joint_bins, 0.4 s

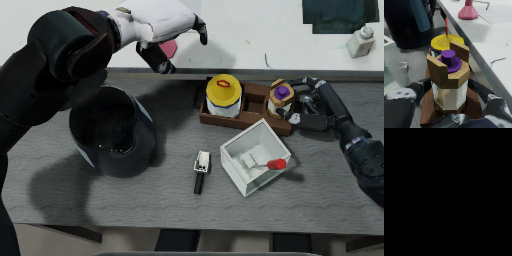R joints -37 -40 66 4 51 1 -31, 483 -93 7, 18 93 -33, 98 -21 -4, 41, tips -1 95 168, -4 157 182, -10 98 117, -31 99 119, -48 100 120. L joints -64 36 -37 -6 22 15 -58, 480 76 191, -12 -13 -98, 71 -71 0, 58, tips -8 103 160, -6 181 166, 8 110 110, 33 113 109, 41 115 111. Camera 148 -3 849, 31 9 -95, 5 -100 -8

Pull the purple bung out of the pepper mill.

130 131 129 136 125 123 131 0 128 128 128 128 128 128 128 128 128 128 128 128 128 128 128 128 128 128 128 128 128 128 181 128 128 128 128 128 128 128 128 128 128 128 128 128 128 128
